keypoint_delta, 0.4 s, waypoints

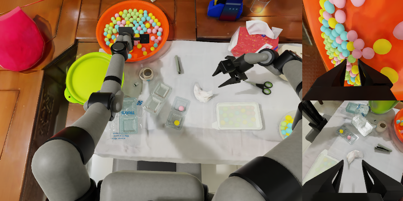R 236 761 307, -62 74 -26, -38 0 93, 49. L -148 882 598, 2 77 64, -3 64 -77, 30. Camera 907, -4 96 28, 100 4 0

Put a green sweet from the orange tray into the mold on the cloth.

R500500500502500496499500504 L500505498501494511501497502
